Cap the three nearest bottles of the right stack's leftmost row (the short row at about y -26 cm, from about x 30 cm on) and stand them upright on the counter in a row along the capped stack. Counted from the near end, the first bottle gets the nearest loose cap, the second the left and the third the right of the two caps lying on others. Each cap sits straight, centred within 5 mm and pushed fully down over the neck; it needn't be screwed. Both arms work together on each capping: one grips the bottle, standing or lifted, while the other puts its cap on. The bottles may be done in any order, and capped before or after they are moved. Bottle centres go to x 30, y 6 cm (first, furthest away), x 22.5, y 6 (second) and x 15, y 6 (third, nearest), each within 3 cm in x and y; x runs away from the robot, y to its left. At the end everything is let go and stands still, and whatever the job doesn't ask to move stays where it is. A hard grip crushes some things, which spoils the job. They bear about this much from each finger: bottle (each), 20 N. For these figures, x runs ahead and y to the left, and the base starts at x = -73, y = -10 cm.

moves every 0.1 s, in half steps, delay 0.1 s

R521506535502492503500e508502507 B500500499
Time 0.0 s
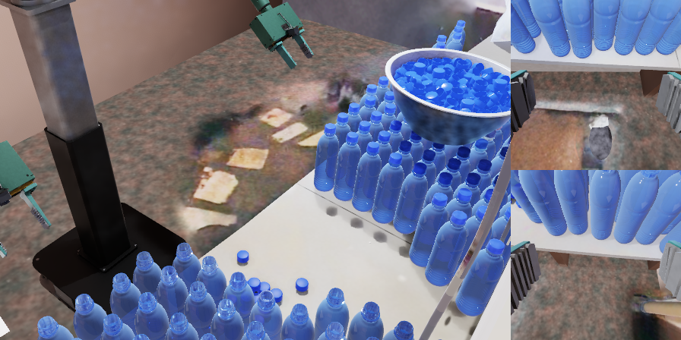C539 R398663400560567456442498418080e295614473 L535662583559567454438500421080e436613662 E500545

R569514630508470507500e530504530 L506494498
R616510727511444512500e553504548 L506494498
R630490779510430510500e567500557 L503496498
R611468759506434505500e562498553 L503496498
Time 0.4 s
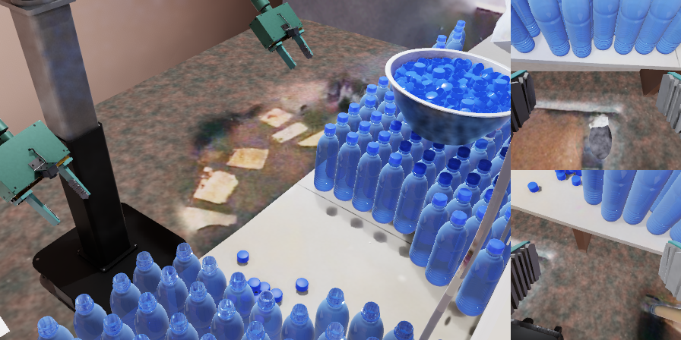C539 R414666432564573477469498405080e301614478 L535662583559567454438500421080e436613662 E500545

R567466677504456502500e543496538 L503496498
R528480574502482499500e519498518 L503496500
R506492515
R501496504
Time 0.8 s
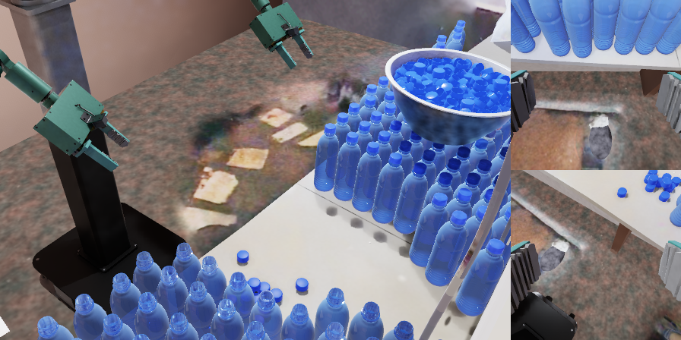C539 R426661463567575497495500400080e309614485 L535662583559567454438500421080e436613662 E500545

R501496504
R501496504
R501494504
R500498503
hold
L491504492e499500498
L469514465499504506500e498500491
L440526432498510511500e497500480
L407538405498514514500e493500470
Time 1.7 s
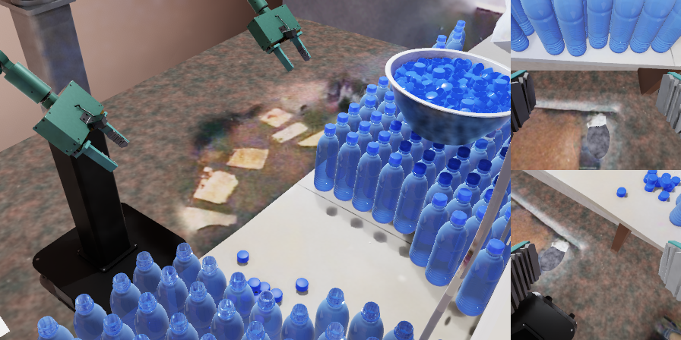C539 R426662462567575497495500400080e309614485 L531663578557568453437498422080e436613661 E500545

L377544384499518518500e490500463
L349546370500522520500e489500456
L326544365501524519500e487498450
L306542370504526519500e486496444
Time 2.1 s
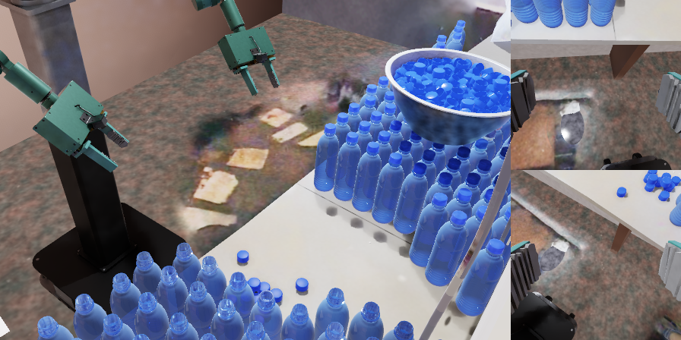C539 R426662462567575497495500400080e309614485 L503673553540574446428489432080e434613653 E500545

L295538378506526518500e482494439
L290532392508528514500e481490437
L292526410509528508500e478488437
L300520429509526506500e476486438
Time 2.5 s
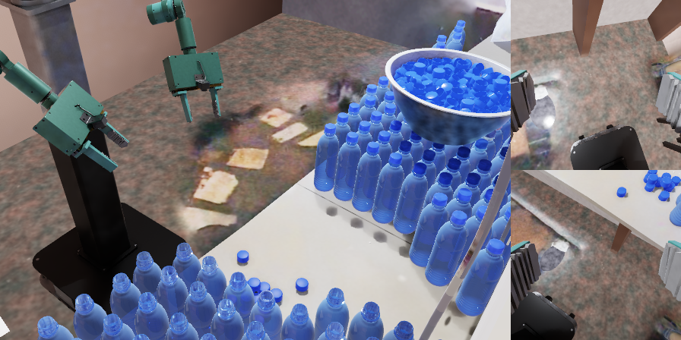C539 R426662462567575497495500400080e309614485 L460681529520580444418482446080e430611640 E500545

L315514445508524501500e474482437
L335510458506522495500e472480441
L360506469506520491500e471478444
L383502477506518488500e474478447
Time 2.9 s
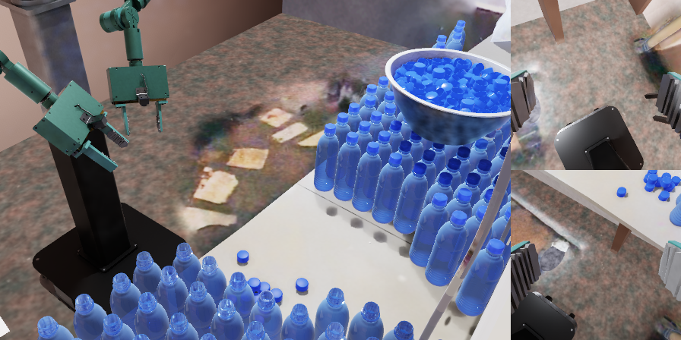C539 R426662462567575497495500400080e309614485 L422684519511584446410485459080e425608628 E500545

L404498481502514486500e473478453
L425496483499512486500e476480461
L445494486499510486500e478482467
L462492489499508488500e483484473
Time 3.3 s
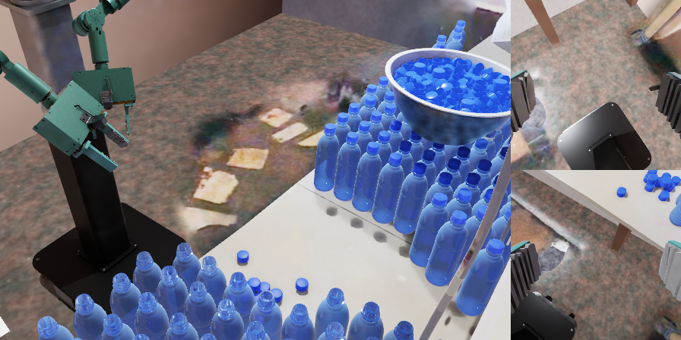C539 R426662462567575497495500400080e309614485 L403684515514584447405495468080e420604618 E500545

L476494491498504491500e487490482
L485496494e492494489
L493498498e498498497
hold
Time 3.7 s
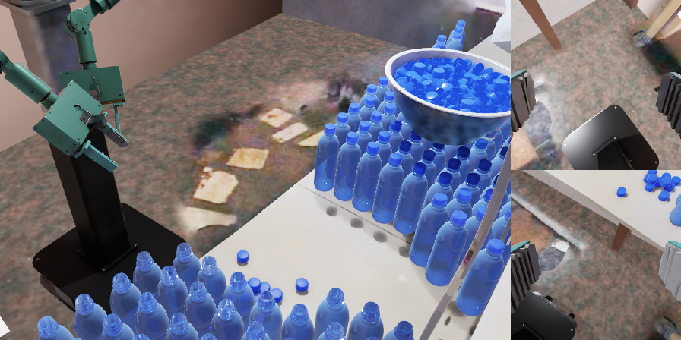C539 R426662462567575497495500400080e309614485 L399683513517582446404500471080e417601615 E500545

hold
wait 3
L494504492
L488510484
R501498502500500500493 L484512482500502500492
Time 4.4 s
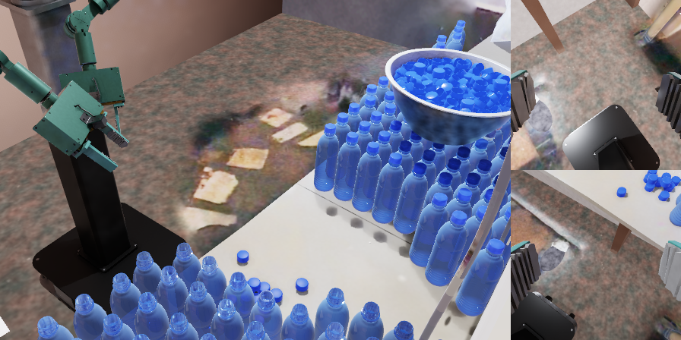C539 R426662462567575497495500400080e309614485 L398684513517583446405500470080e417600613 E500545

R500500500500500500492 L490514480499502498492
R500500500500500500492 L491516482499502498492
R500500500500500500495 L497516482500502497495
R500504500500500500493 L491522484500500500494
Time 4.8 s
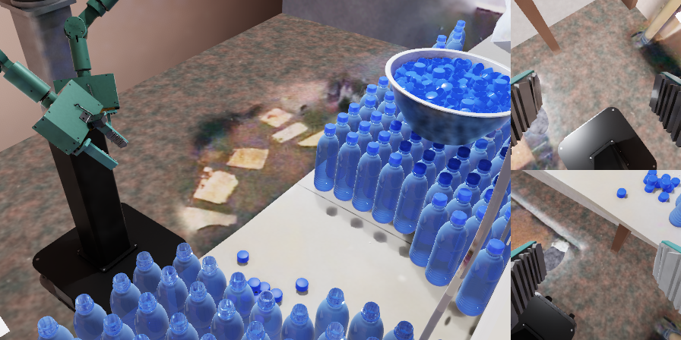C539 R426661462567575497495500400071e309616485 L395687509517582445404500471071e421596602 E500545

R500502500500500500495 L494522485500500500495
R500494500 L496514491
R498490501500502500495 L497514492499500498495
R500484500500502500495 L494518492499500498495
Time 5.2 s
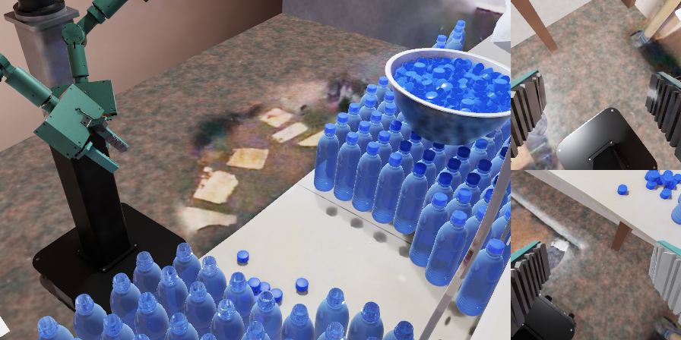C539 R426664462567575497495500400066e311625485 L394690507516582445404500471065e424601596 E500545

R499486498 L495518494
R499486498498500501495 L497516492500500500495
R497486500498500501495 L498516494500500500496
R498482501e523538491 L496514495e510532490
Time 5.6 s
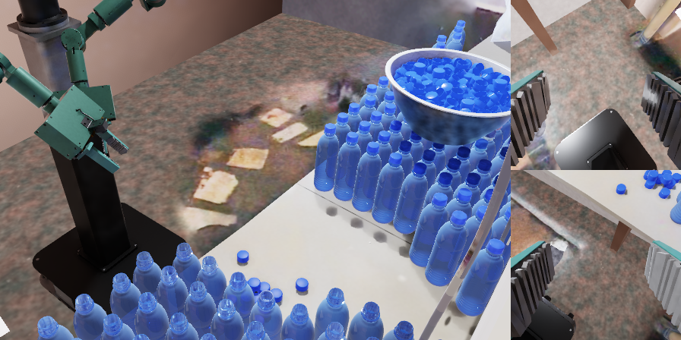C539 R426664462566575496495499400061e313632484 L393693506516582445404500471060e426606595 E500545

R500486500 L496516495
R499488498500500500495 L499514496500500500495
R497484500500500500495e524536489 L498510497502500499495e508532491
R498488501 L498512497
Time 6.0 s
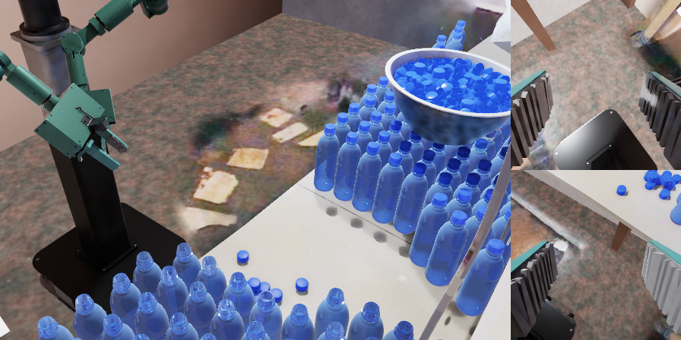C539 R426663462566575496495500400056e316638483 L392695505517582445404500471056e427612593 E500545

R500490500 L499512498
R497486500 L499508498
R498486501 L498508497
R500492500 L500508497
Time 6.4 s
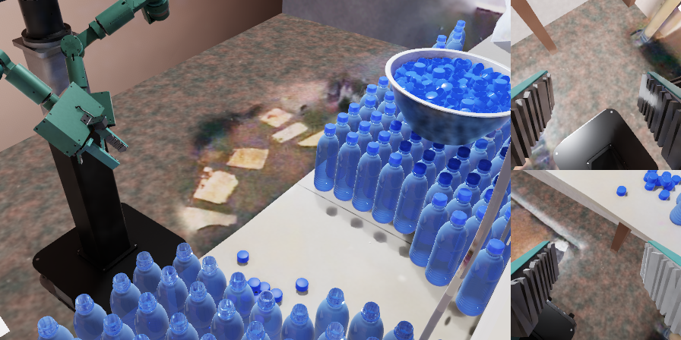C539 R426663463566575496495499400055e319642482 L392697505516582445404500471055e428615593 E500545

R500492500500500500495 L499506498500498500495
R500492500500500500495 L499508498500498500495
R500496500e506510485 L499512498e500512500
R498494501e502502486 L499508498
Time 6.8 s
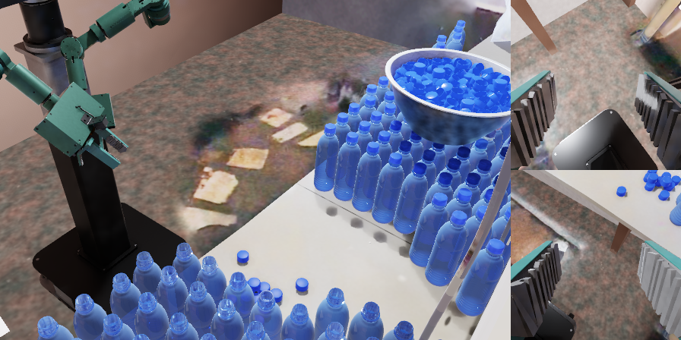C539 R426663463566575496495500400051e321645481 L392698504517582445404500471051e429618592 E500545

R500492500 L498508497
Re508510491 L499510496e502510499
R499494498 L499508498
R499496498e495492494 L500508500e495498506
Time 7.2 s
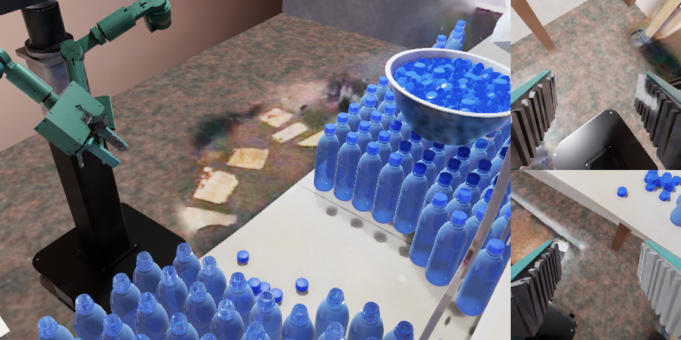C539 R426662463567575496495500400051e323648480 L392700504517582445404500471051e429621591 E500545

R498492501e493484498 Le493490508
R500492500e490480500 Le493486508
R500492500e487478500 Le493482508
R498494501e487478502 Le493482508
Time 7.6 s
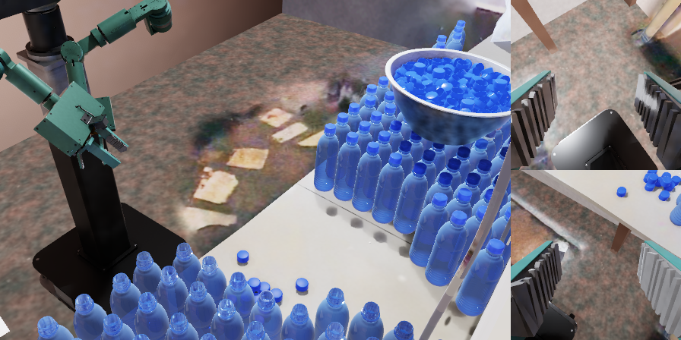C539 R426662463567575496495500400051e324650479 L392701504517582446405500470051e430623591 E500545

R500496500e485478504 Le493482508
Re485478504 Le493482508
Re482478503 Le493482508
Re482478503 Le493482508
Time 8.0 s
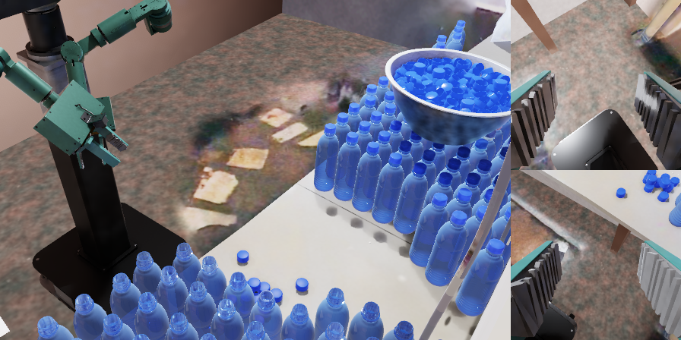C539 R426661463567574496495500400051e325650478 L392701504517582446405500470051e430623591 E500545

Re484478505 Le493482508
B505499500
B510499500
B515499500
B518499500
B519498501
B519498501
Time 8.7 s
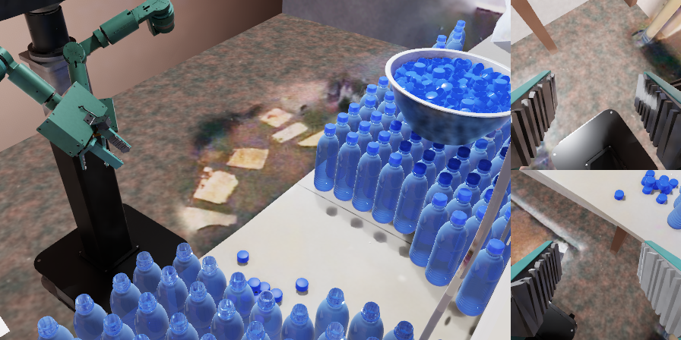C539 R429661461567575496495500400051e327650477 L394701502517582446405500470051e432623589 E500545

B519498501
B519498500
B519498500
B519498500
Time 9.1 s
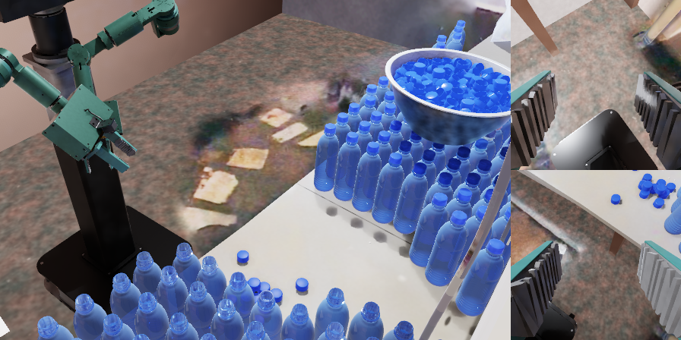C539 R433661457567575496495500400051e331650473 L398701499517582446405500470051e436623586 E500545

B519498501
B519497501
B520497500
B520497500
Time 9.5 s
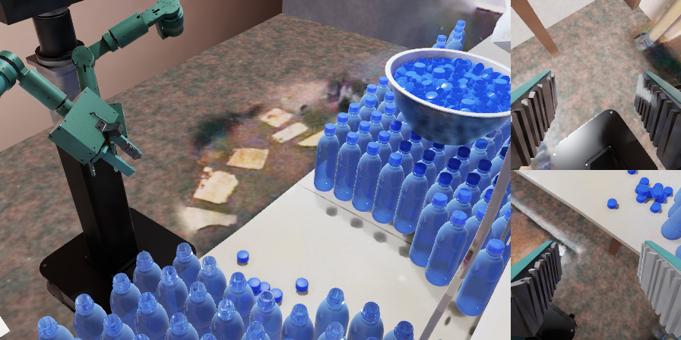C539 R437661454567575496495500400051e335650470 L402701496517582446405500470051e440623582 E500545

B520498500
B519498501
B519498501
B519498501
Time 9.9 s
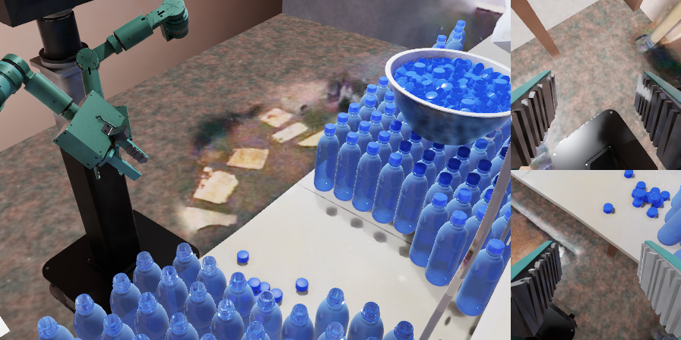C539 R441661451567575496495500400051e339650467 L406701492517582446405500470051e444623579 E500545

B519498501
B519498500
B519498500
B519497501
